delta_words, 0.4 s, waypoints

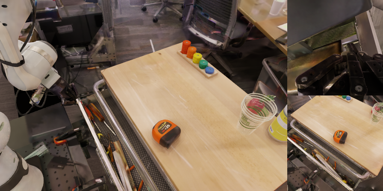R -286 710 591, 52 85 -6, 4 4 100, 0. Camera 595, 0 74 67, 100 0 0

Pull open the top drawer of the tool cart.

R left 3 down 1 near 31 tipnear 2 cw 2 tipleft 1
